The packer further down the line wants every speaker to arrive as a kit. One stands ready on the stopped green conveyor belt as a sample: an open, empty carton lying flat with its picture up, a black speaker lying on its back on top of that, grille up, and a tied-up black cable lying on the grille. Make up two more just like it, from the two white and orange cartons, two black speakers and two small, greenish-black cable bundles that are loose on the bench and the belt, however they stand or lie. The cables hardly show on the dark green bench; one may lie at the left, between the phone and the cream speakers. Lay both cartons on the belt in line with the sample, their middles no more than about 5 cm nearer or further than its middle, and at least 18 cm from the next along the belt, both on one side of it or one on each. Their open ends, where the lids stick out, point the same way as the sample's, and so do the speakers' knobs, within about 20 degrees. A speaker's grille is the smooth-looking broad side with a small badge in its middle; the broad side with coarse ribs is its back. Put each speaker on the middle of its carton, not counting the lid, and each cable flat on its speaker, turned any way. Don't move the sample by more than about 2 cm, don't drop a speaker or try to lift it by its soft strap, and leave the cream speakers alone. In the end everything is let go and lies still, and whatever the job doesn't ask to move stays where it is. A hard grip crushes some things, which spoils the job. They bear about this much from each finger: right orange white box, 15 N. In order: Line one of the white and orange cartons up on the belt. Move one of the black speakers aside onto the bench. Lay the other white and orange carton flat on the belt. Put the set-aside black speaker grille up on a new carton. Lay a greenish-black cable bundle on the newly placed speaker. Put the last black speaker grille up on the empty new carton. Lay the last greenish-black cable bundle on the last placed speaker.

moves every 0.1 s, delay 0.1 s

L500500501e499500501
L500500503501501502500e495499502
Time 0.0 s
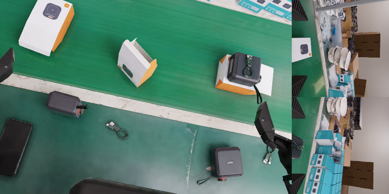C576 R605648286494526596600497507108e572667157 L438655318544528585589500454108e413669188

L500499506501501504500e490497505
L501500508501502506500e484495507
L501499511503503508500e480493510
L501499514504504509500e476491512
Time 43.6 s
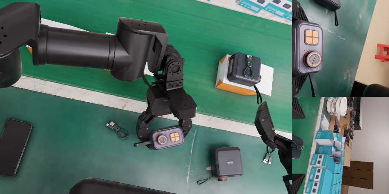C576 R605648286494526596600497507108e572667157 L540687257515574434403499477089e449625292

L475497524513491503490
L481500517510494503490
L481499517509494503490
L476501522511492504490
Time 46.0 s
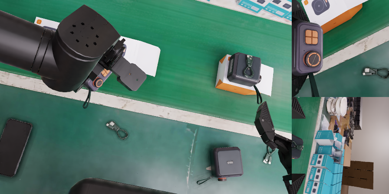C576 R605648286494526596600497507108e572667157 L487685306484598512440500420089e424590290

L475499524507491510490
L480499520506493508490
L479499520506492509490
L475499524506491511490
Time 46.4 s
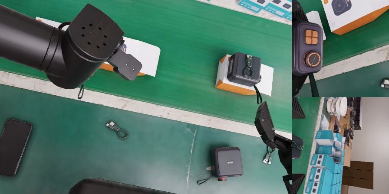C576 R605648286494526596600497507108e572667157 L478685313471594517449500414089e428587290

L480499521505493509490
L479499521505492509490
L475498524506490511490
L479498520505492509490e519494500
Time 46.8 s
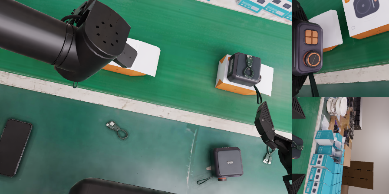C576 R605648286494526596600497507108e572667157 L471684320458589519458499409089e434586290

L479498520504493510490e520495500
L475497526505491512490
L478499521504492509490
L481504517503494508490
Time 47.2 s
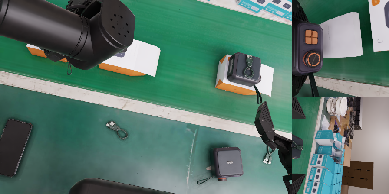C576 R605648286494526596600497507108e572667157 L461684329441579517470499405089e444585291

L482507516503494508490
L484508514503494508490
L490510509502496505490
L495512505
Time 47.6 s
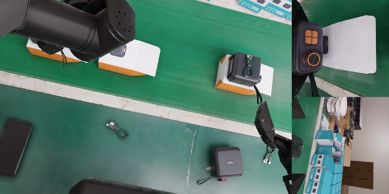C576 R605648286494526596600497507108e572667157 L455686335433572515478500402089e449589292

L496511503
L497508504501499501490
L498507503
L499507502
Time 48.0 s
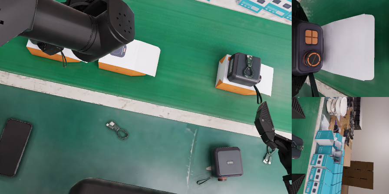C576 R605648286494526596600497507108e572667157 L453690336431571514480500402089e450592293

L499507502
L499504502
L500503502
L500504502e496509502
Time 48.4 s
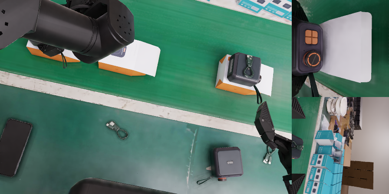C576 R605648286494526596600497507108e572667157 L453693336431571514480500402089e451595293

L500503502500501501519e496508502
L499503499499500500519
L500501501500500500517
L500500501500500500508
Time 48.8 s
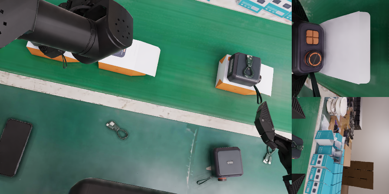C576 R605648286494526596600497507108e572667157 L453693336431571514479500402103e450596293

hold
hold
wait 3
L509491498
L518482496
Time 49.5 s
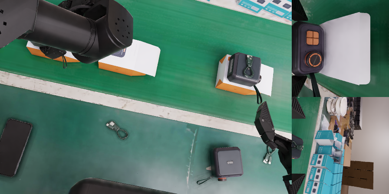C576 R605648286494526596600497507108e572667157 L454693336431571514479499402108e451596293

L531469494501500499460
L537463491501500499460
L534475484500504495460
L527490477499506492460
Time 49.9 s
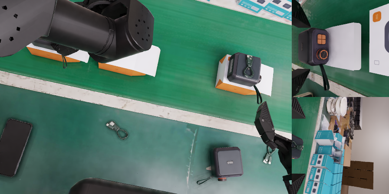C576 R605648286494526596600497507108e572667157 L464683333431571514480499402088e457590291

L516497480498504493473
L517499479498505493484
L518501474498506491493
L522503468497507489500
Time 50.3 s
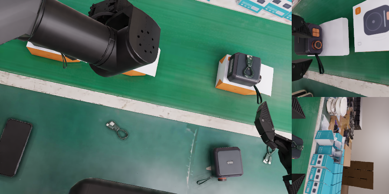C576 R605648286494526596600497507108e572667157 L473681323441579517472500404047e453587291

L515503477497505492500
L515503477497505493500
L517503473497505491500
L520503468495507490500
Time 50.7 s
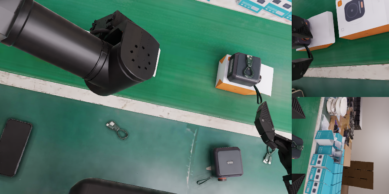C576 R605648286494526596600497507108e572667157 L480682313453586518465500406045e447588292

L515502477496505493500
L515502477497505493500
L518502473497506491500
L522499471496507490500
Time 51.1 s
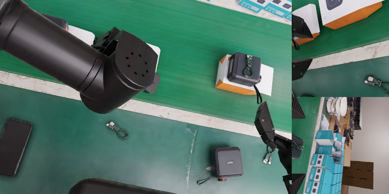C576 R605648286494526596600497507108e572667157 L487684302464592516457499410045e444590292

L516499481497505493500
L515502479497504493500
L518503473496505491500
L521501470495507490500
